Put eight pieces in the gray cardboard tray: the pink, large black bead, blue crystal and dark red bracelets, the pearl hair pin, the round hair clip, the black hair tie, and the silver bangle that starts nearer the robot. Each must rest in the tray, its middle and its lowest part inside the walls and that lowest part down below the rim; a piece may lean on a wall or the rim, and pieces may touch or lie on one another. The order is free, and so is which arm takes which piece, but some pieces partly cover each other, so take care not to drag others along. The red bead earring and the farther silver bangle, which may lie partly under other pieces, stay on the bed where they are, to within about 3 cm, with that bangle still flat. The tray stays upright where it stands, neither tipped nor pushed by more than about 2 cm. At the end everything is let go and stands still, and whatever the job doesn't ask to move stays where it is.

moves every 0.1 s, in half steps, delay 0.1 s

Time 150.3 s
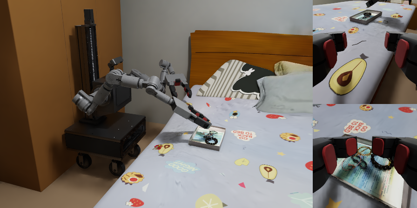C520 R583686658584554505506501400013e427613678 L554683796522537410403504477106e509690853 E500558

R506526504
R507536506
R507540508
R507542508
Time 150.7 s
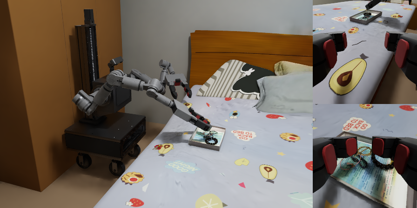C520 R584692659584554505506501400013e429615677 L554683796522537410403504477106e509690853 E500558

R507542508
R507540506
R506530504
R504522505
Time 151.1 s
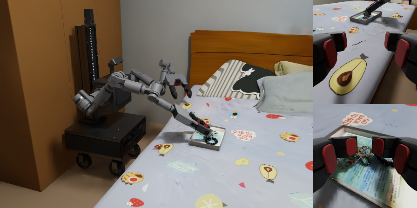C520 R586700660584554505506501400013e431617676 L554683796522537410403504477106e509690853 E500558

R501512504
R501504502
hold
hold
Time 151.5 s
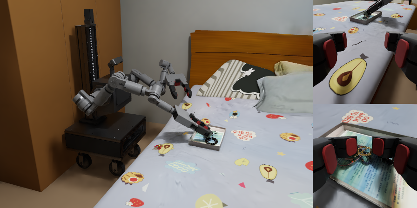C520 R586702661584554505506501400013e432618676 L554683796522537410403504477106e509690853 E500558

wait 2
R500500500501500502540
R500500500501500502540
R500496500500500500540
R499492498500500500540
R500486500500500500540
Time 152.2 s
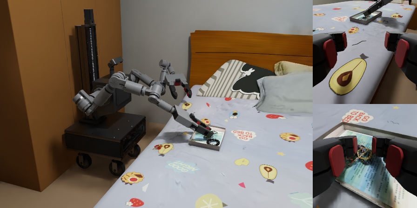C520 R586702661584554506506501400079e432618677 L554683796522537410403504477106e509690853 E500558

R501480502500500500529
R497472499500500500514
R494466500
R491446499
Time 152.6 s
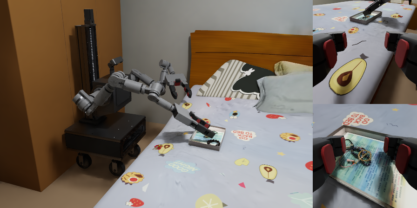C520 R585697661584554506506502400106e430616677 L554683796522537410403504477106e509690853 E500558

R487430499
R464426488502498499500
R443430478501496497500
R419448466500496496500
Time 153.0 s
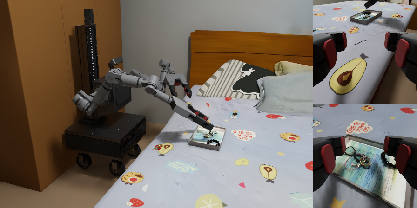C520 R579682659584553507508501400106e421609675 L554683797523537410403504477106e508690853 E500558

R405464460500494494500
R399480456502492493500
R398486454502492493500
R401494457502492495500
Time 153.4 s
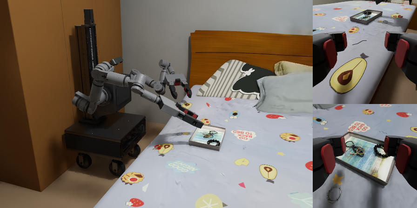C520 R558678651586549512513501401106e403603664 L554683797523537410403504477106e508690853 E500558

R406494460502492495500
R418498462502494495500
R426498467502494495500
R444498476501496496500
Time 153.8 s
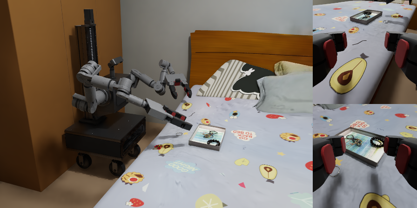C520 R541677643587546517519501402106e386604653 L554683797523537410403504477106e508690853 E500558

R459498481501498497500
R481498488
R493500494
hold
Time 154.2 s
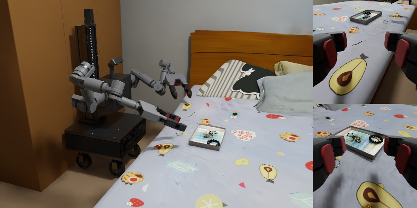C520 R535677640588544518519501402106e379606649 L554683796522537410403504478106e509690853 E500558

hold
hold
hold
hold
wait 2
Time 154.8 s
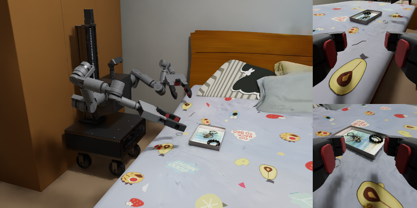C520 R535677641588545518519501402106e379606649 L554683796522537410403504478106e509690852 E500558

hold
hold
hold
hold
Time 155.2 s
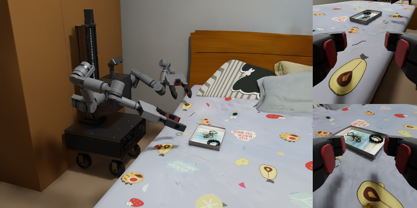C520 R535677641588545518519501402106e379606649 L554683796522537410403504478106e509690852 E500558

hold
hold
hold
hold
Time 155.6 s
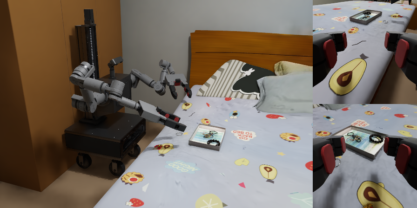C520 R535677641588545518519501402106e379606649 L554683796522537410403504478106e509690852 E500558

done
